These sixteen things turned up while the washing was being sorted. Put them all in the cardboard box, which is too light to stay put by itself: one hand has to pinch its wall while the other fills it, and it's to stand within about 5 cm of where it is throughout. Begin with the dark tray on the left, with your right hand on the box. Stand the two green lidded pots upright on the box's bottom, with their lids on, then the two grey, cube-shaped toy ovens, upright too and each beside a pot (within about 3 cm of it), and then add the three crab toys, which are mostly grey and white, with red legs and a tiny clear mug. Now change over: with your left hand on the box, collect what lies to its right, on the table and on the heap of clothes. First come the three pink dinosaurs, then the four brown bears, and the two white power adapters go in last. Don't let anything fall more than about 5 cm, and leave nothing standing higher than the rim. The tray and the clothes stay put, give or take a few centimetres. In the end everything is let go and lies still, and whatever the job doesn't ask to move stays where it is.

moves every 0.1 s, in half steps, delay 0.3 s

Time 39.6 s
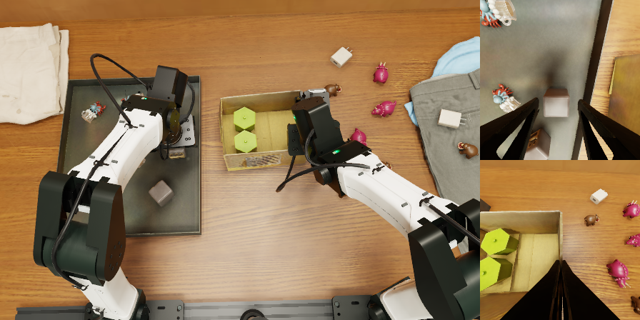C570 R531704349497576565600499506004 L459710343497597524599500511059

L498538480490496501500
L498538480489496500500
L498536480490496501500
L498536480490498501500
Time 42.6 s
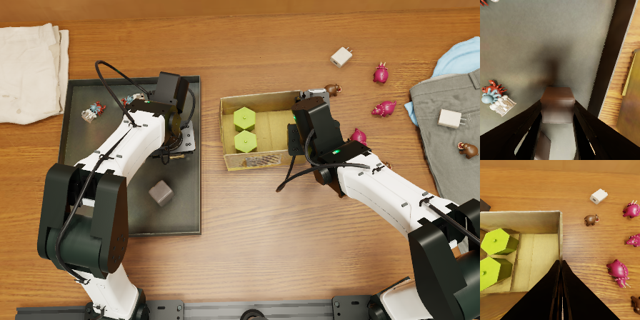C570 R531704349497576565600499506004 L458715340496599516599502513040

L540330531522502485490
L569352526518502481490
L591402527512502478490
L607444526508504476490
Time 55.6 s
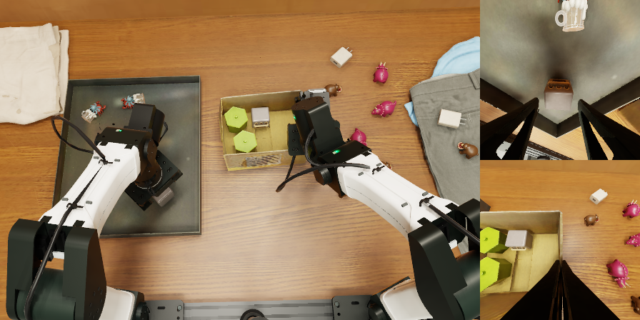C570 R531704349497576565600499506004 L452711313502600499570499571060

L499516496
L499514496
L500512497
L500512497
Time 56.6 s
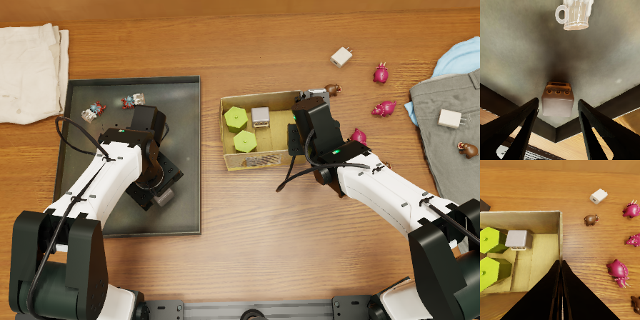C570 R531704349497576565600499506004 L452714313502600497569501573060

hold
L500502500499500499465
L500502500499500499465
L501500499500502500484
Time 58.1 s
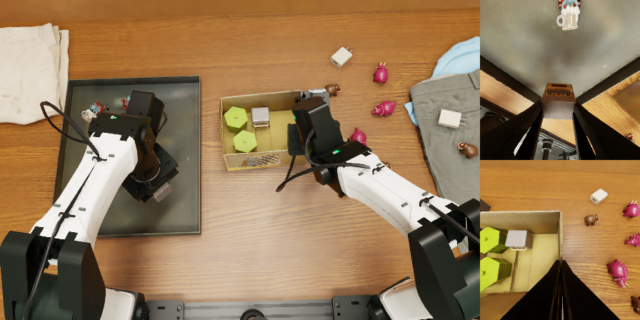C570 R531704349497576565600499506004 L454699313503600496573500568040

L584454542512534486490
L559464530509526489490
L561470530509524489490
L570476536509526486490
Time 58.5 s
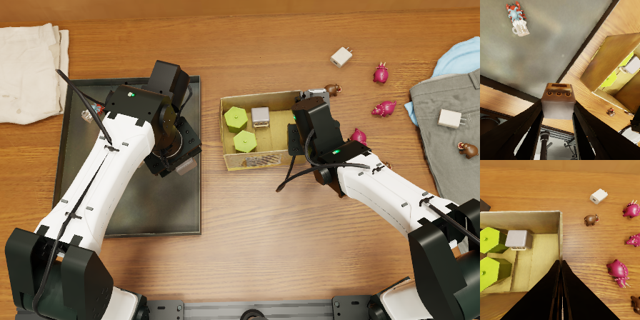C570 R531704349497576565600499506004 L470687323511599506585487552040

L586478542510530485490
L566480532509524489490
L568478535510524488490
L575478542512526486490
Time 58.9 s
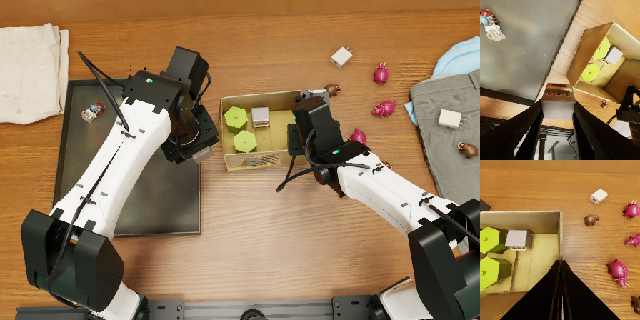C570 R531704349497576565600499506004 L477685328516599507588483544040

L588480546512528483490
L570484533509524486490
L570482530509524486490
L577478538510526485490
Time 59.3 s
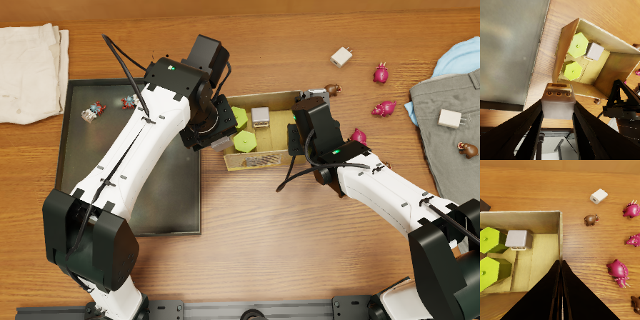C570 R531704349497576565600499506004 L488685335522597507592477533040

L591478544510530482490
L570482528507524487490
L566500520503524486490
L569514523500526483490
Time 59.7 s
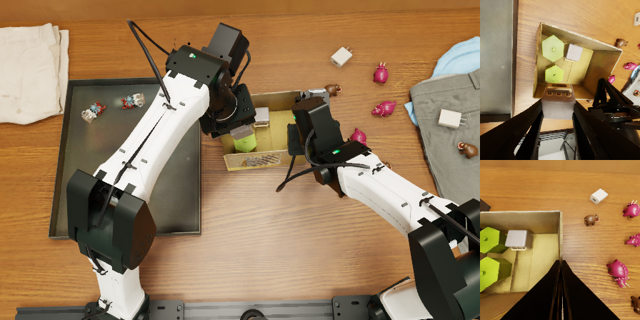C570 R531704349497576565600499506004 L498685342528596508593470523040

L570524525499526482490
L555544512496524484490
L540552501495520486490
L530558494493516487490
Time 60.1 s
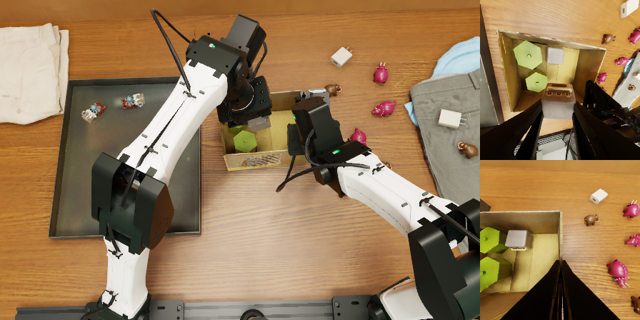C570 R531704349497576565600499506004 L506690346534594503593466516040

L520574484490514498490
L516576479490510507490
L513558482494508508490
L506540483501508521490
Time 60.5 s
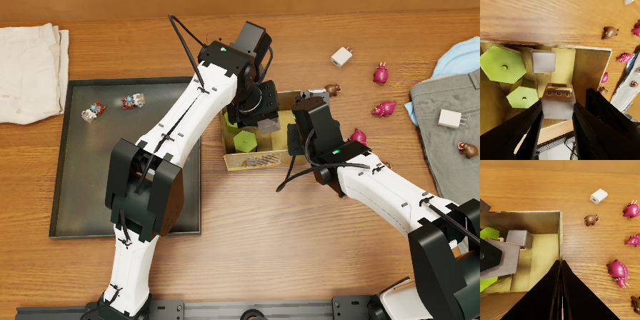C570 R531704349497576565600499506004 L510700348538592499592462511040

L496532484503506535490
L493522490503504530490
L493514501508502531490
L487506507510500534490
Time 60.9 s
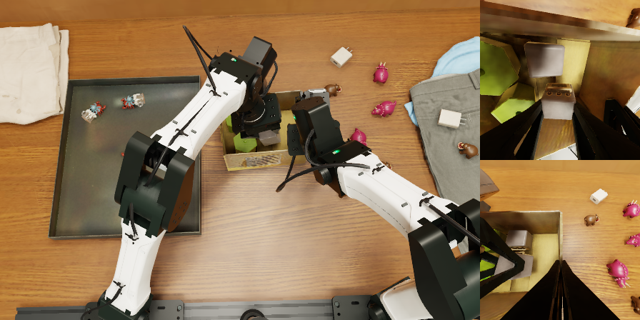C570 R531704349497576565600499506004 L511709344530595493595471510040

L488506508509500533490
L494510508509502524490
L498512510508502514490
L498514507507502510490
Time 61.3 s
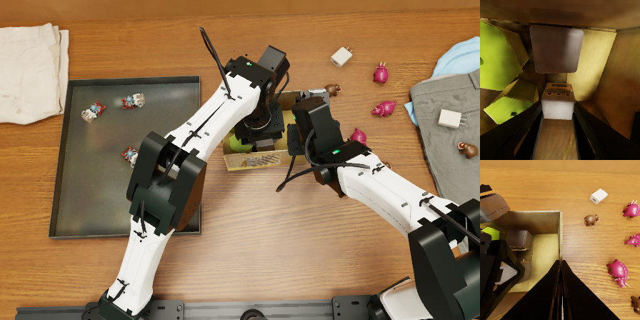C570 R531704349497576565600499506004 L509712342514599493599487509040

L500518503503500509490
L500522503503500509490
L500520500501502507490
L501518499500502506490
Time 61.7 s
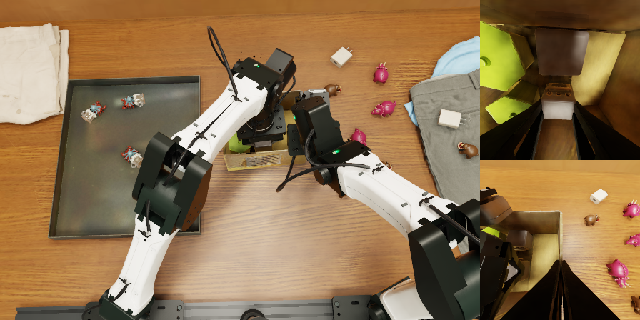C570 R531704349497576565600499506004 L509712343509599496599491509040

L500518497500502506490
L500518497500502506490
L500518497500502506490
L500518497500502506490
L500518497500502506490
L500518497500502506490
L499518499
L499516499
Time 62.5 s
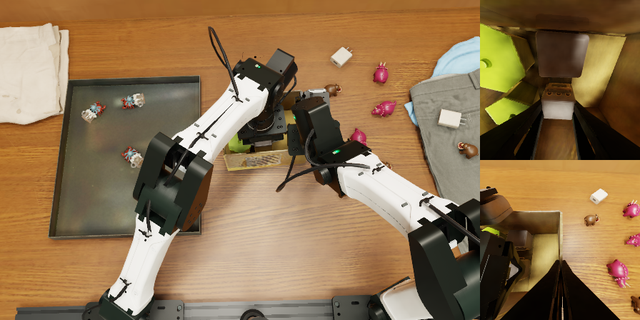C570 R531704349497576565600499506004 L509713343508600497599492509040

L499516499
L499516499
L499514499497502503507
L499510499
L500506500497502503514
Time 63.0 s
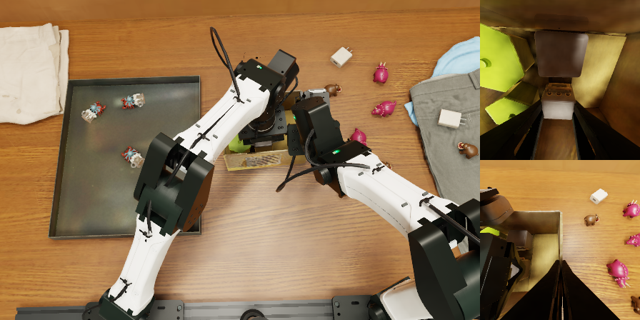C570 R531704349497576565600499506004 L509713343507600497599493509040

L500502500497502503508
hold
hold
L504470496497502491500
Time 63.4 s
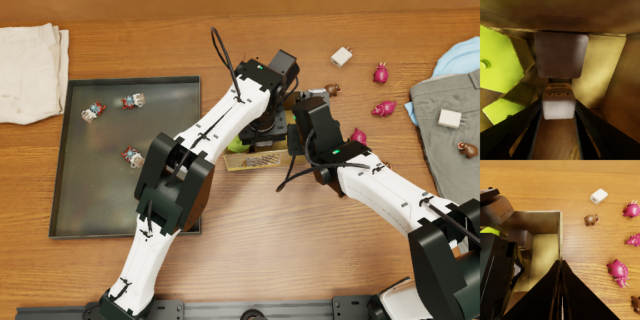C570 R531704349497576565600499506004 L509713344506600498599494509050

L506440497498502483500
L504408502499500470500
L505376506504500458500
L488348519510504447500
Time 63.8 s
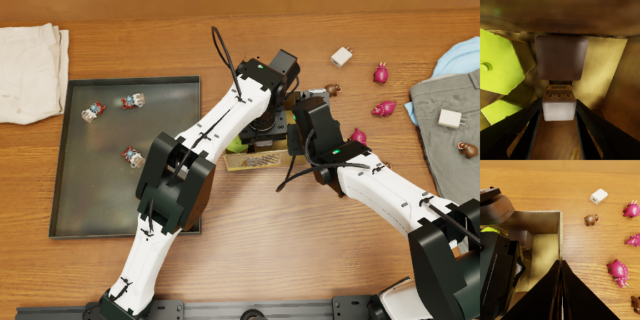C570 R531704349497576565600499506004 L508713343505600497599495509048

L471328525514510442500
L447362523515526458500
L434404521516540476500
L458434517517540486500
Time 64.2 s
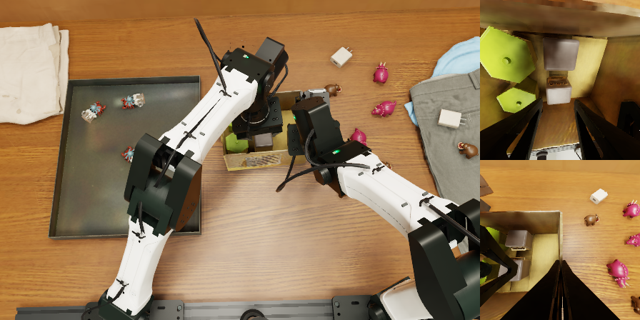C570 R531704349497576565600499506004 L507703345520598495598481510048

L455442526521544491500
L441452528524548496500
L454462524521538496500
L441470528521542499500
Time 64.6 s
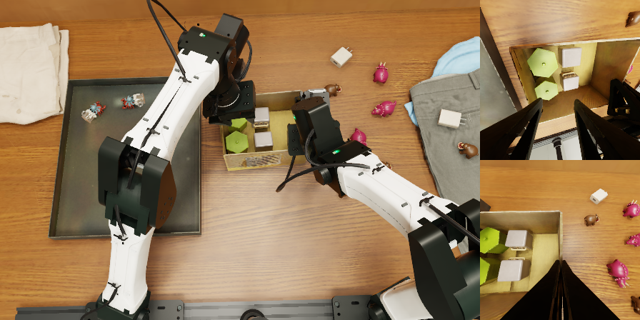C570 R531704349497576565600499506004 L495693347527596494596472495048

L431472529523546503500
L445472527521538502500
L434474529521540502500
L428476529523544503500
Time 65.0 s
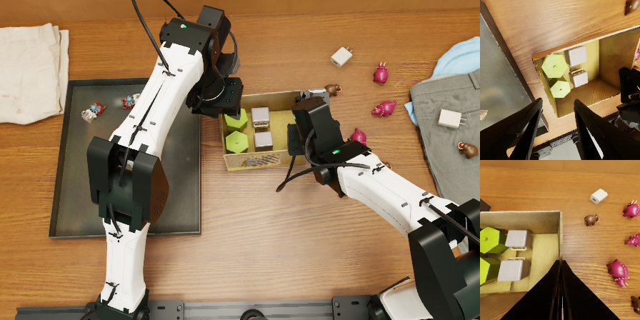C570 R531704349497576565600499506004 L487692350526596494593473474048

L441476525521538502500
L433478528521540502500
L427482528520544503500
L437482524518538502500
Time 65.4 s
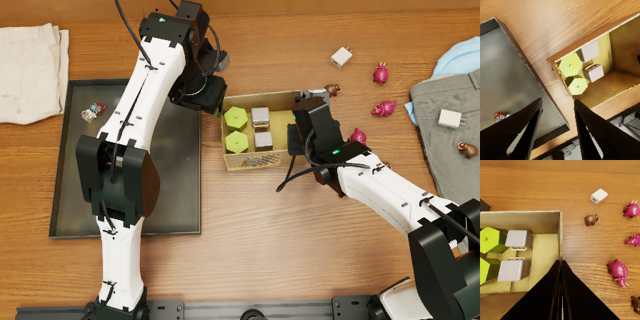C570 R531704349497576565600499506004 L477692354522597496587478457048

L428486526520540503504
L424488528520544503500
L431488523517540503500
L424494528517540503500
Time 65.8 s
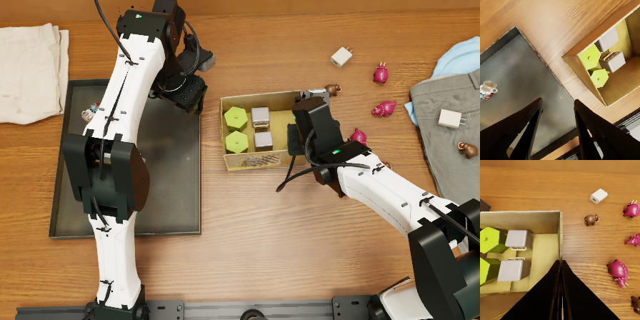C570 R531704349497576565600499506004 L468693357520598497579482441050

L423494532520542503500
L427490530520540503500
L421492533521542502506
L420492534523544503506
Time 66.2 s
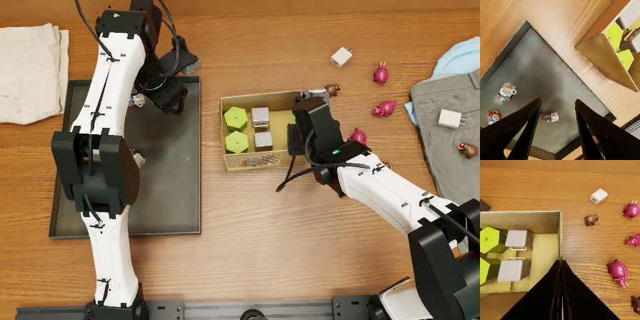C570 R531704349497576565600499506004 L458696359517598497569485429051

L424490533521542502500
L428494532520542503500
L437496532520542501500
L445496530520540501500
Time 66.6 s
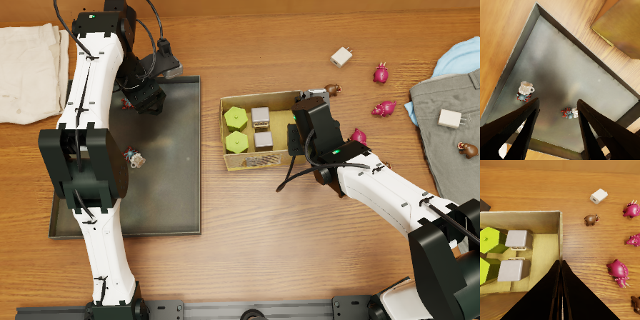C570 R531704349497576565600499506004 L446700362516599499555490417057

L457490524517532500500
L470490520516528499500
L480490522514524498500
L485492519513522499500
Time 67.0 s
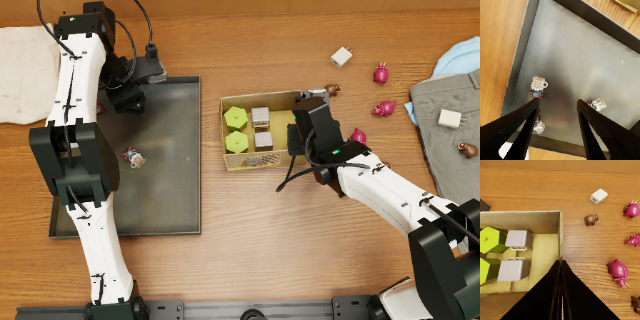C570 R531704349497576565600499506004 L436704365515599500537494407057

L485494517511518498500
L487490518511516498500
L484490515511514498500
L485492517511514498500
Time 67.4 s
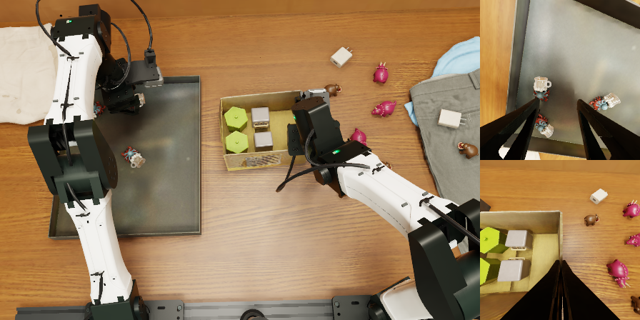C570 R531704349497576565600499506004 L435707367515599500527496404057

L487488515510512496500
L490486510509510497500
L491482511510506496500
L491474511510502496500
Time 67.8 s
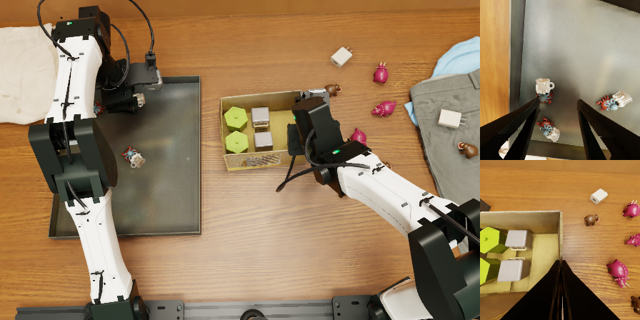C570 R531704349497576565600499506004 L434710368515599501520498402057

L491474508507500496500
L493474507507500496500
L493474510510500496500
L493474510510500496500
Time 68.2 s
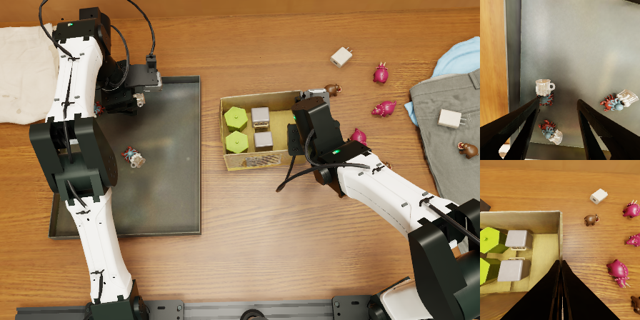C570 R531704349497576565600499506004 L434710368515599501518498402057

L493474507507500496500
L493474504507500496500
L493474507507500496500
L493474507507500496500
L493474507507500496500
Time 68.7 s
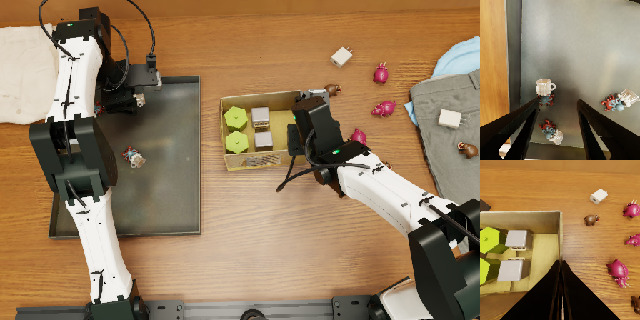C570 R531704349497576565600499506004 L434711368515599501518498402057

L493474507507500496500
L493474507507500496500
L493474507507500496500
L493474507507500496500
L494474508507500496500
L500478508507500496500
L504482507506500497500
L504484504
L504484504
L504484504
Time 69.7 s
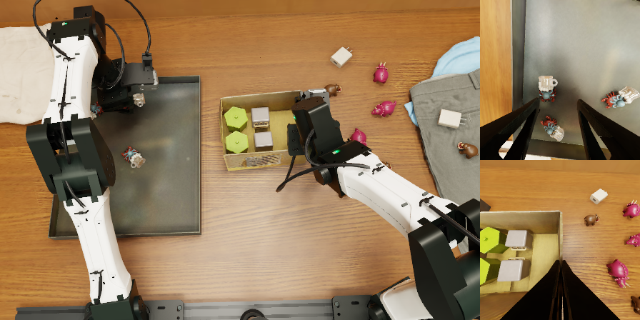C570 R531704349497576565600499506004 L432709369515599502518499402057

L504484504
L504484504
L504486504
L504486504
L503486503
L501486504
L500506508504504499500
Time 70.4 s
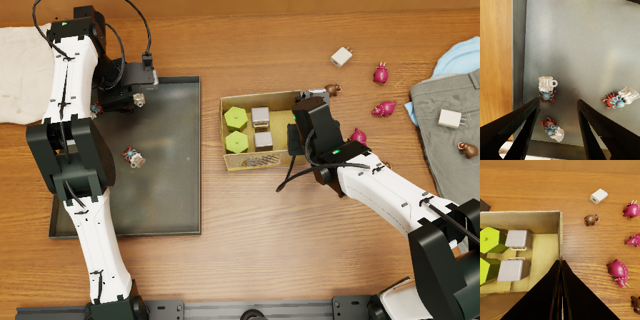C570 R531704349497576565600499506004 L433709369516599502518499402057

L498526516504506499500
L497546517503510500500
L495566513500510500500
L497572506494508500500
L499570493492504500500
L500566492490502498500
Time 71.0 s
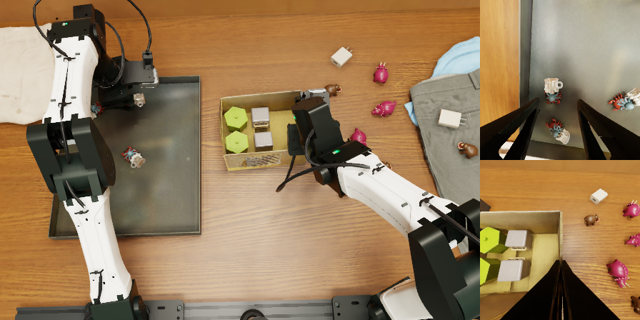C570 R531704349497576565600499506004 L432711373516598507515505401057

L500562489490500498500
L499562487490500498493
L500562486490500498493
L500552483490500498460
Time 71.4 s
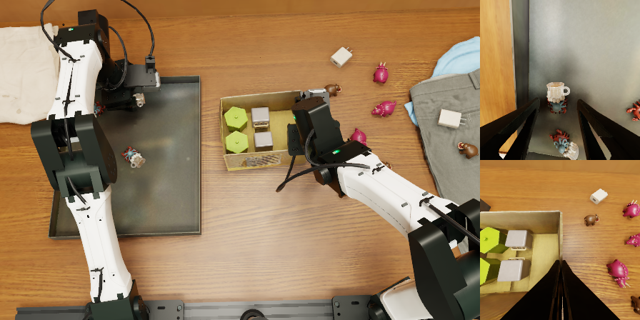C570 R531704349497576565600499506004 L432717374516598507513505401057

L500544483490500498460
L500538483492500500466
L500540483492500500466
L500540483492500500466
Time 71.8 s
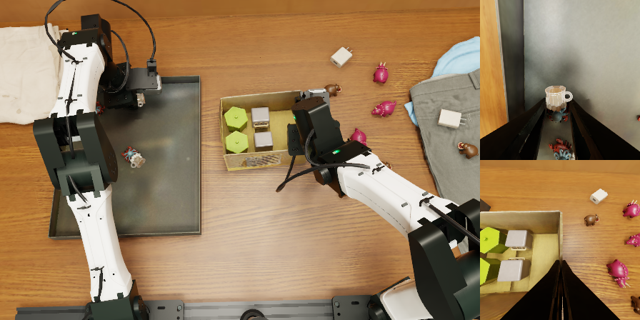C570 R531704349497576565600499506004 L432720374516598507513505401034

L502494479492494500490
L504446472492486500490
L522420471492472500490
L539394486503458503490
L555392497511448503490
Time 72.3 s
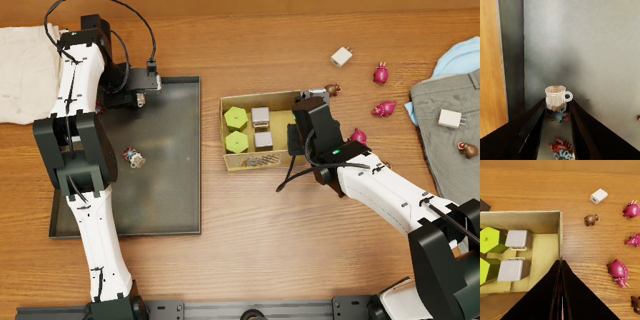C570 R531704349497576565600499506004 L433720371517598502514500401034

L577410488508446503490
L584442478500444503490
L580462471494440503490
L573466472496438504490
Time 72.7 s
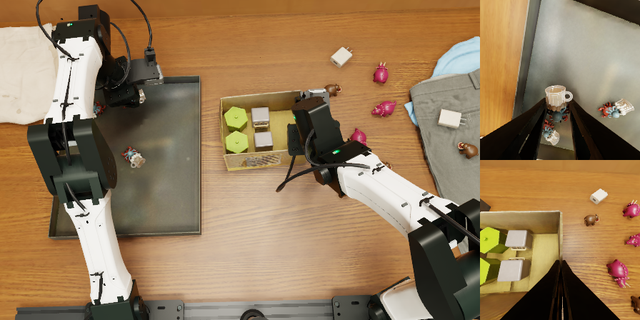C570 R531704349497576565600499506004 L439704370517598509534503406034

L569458474497436506490
L567452475500436506490
L567452475500436506490
L567460472500434506490
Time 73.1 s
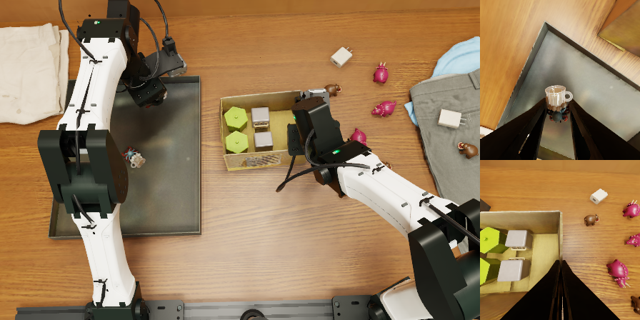C570 R531704349497576565600499506004 L451700367515598510554500416034

L569466471500434506490
L572472468500434506490
L570476467498434507490
L572482468500434506490
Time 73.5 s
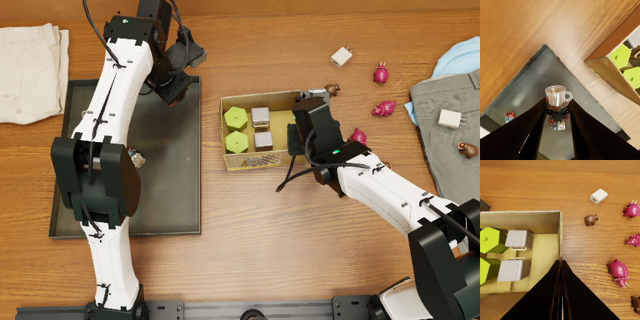C570 R531704349497576565600499506004 L463693364511598515575501434034

L572484474503434506490
L547482489505450506490
L548484490508450506490
L554490490507448507490
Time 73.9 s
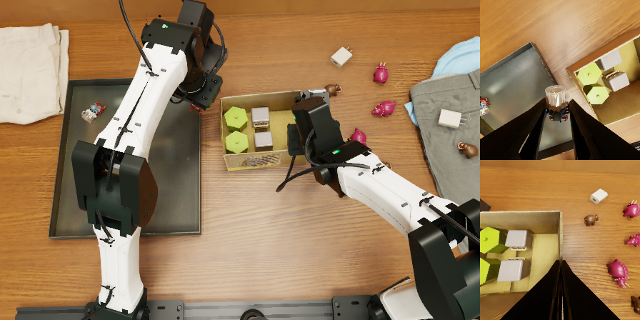C570 R531704349497576565600499506004 L479691358506599513592500460034

L546496490504458507490
L556506489504456507490
L558518489503450509490
L544520491501458510490
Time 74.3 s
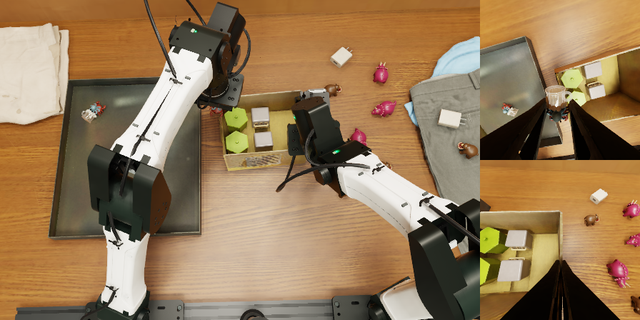C570 R531704349497576565600499506004 L489687355504599517598500479034

L530546497501464510490
L513566505501468510490
L501572504500472511490
L490580498495482513490
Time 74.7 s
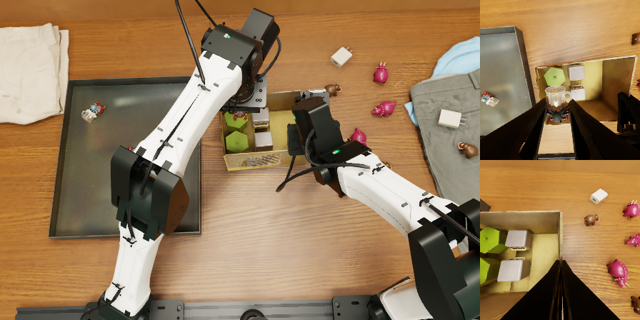C570 R531704349497576565600499506004 L497688352501599516600500497034

L486576500495488513490
L482566501498494513490
L479560504498494513490
L477554502497496514490
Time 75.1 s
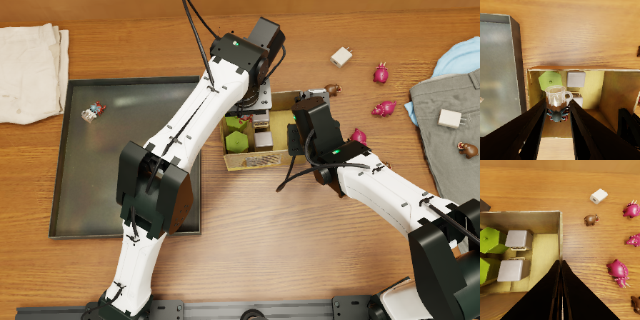C570 R531704349497576565600499506004 L498695354500599517600499506034

L477548502498496513490
L476548504498496513490
L472548502497496514490
L473546503497496514490
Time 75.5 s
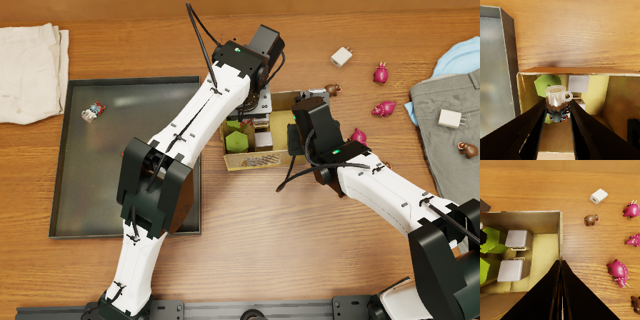C570 R531704349497576565600499506004 L499700355500598517600499507034

L473548503497498514490
L476544501495498513490
L476538498495498513490
L479532498498498513490
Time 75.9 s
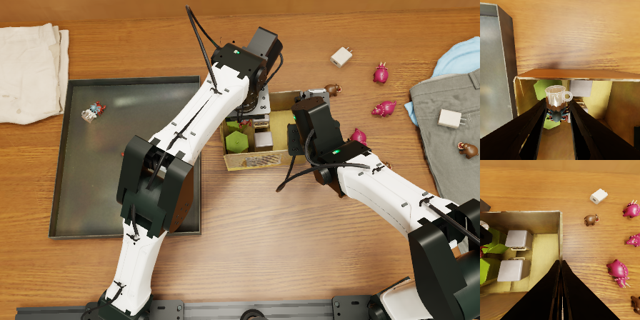C570 R531704349497576565600499506004 L498703356499599517600499508034

L480532497498498513490
L480530497498498513490
L482528498498498513490
L482528498498498513490
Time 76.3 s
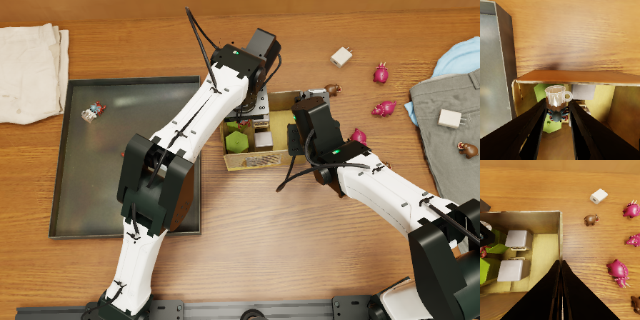C570 R531704349497576565600499506004 L497704356499599516600500508034

L482528498498498513490
L482528498498498513490
L482528498498498513490
L484524498498500510490
L490518498498500507490
L493510498
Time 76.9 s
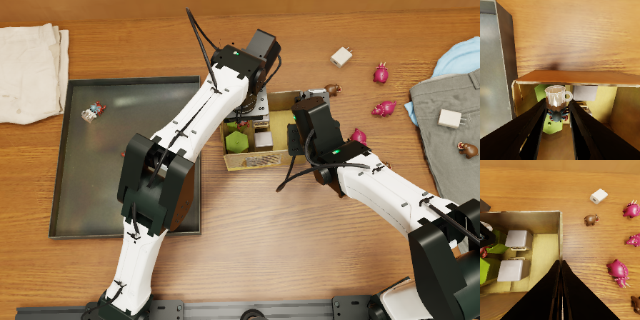C570 R531704349497576565600499506004 L496705356497599516600502508034

L493510498
L494510497
L496510498
L496510498
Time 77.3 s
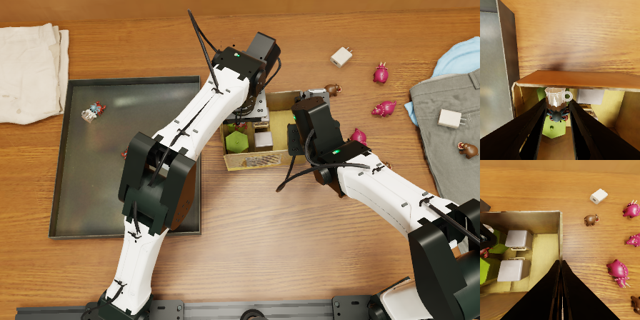C570 R531704349497576565600499506004 L495706356495599516600504508034

L496510498
L496510498
L496510498
L496508498
L496508498
L496508498
L496508498
L496508498
L497506497
L499504499
L499502499499500501514
L500500500499500501509
L500500500499500501507
L504490502
L506458500
L507428496
L507386490506498495500
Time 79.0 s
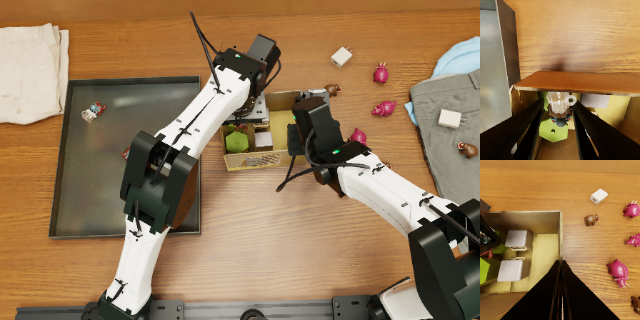C570 R531704349497576565600499506004 L495708356493599515599506508043

L509354492513498490500
L485374490514488489500
L461396488516480485500
L440414477513474488500
